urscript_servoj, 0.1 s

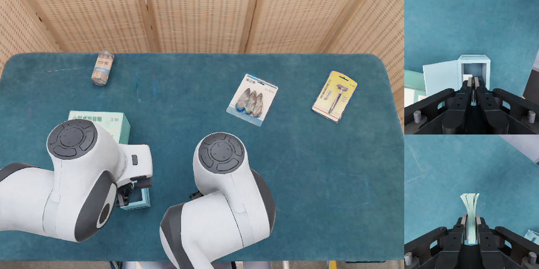R joints -23 -8 56 -148 9 143 123, 373 -20 140, 0 -2 -100, -62 79 -2, 11. L joints -5 -18 -4 -160 -2 141 23, 365 198 157, -1 -1 -100, -96 -27 1, 2. Camera 243 8 859, 37 2 -93, 8 -100 1
servoj([-0.4030, -0.1311, 0.9733, -2.5853, 0.1510, 2.5007, 2.1387]) # right
rq_move(222) # right
servoj([-0.0821, -0.3182, -0.0617, -2.7854, -0.0407, 2.4583, 0.4080]) # left
rq_move(248) # left

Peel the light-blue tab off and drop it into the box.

servoj([-0.4071, -0.1065, 0.9776, -2.5617, 0.1457, 2.4954, 2.1394]) # right
rq_move(255) # right
servoj([-0.0774, -0.3504, -0.0662, -2.8020, -0.0296, 2.4531, 0.3945]) # left
rq_move(255) # left
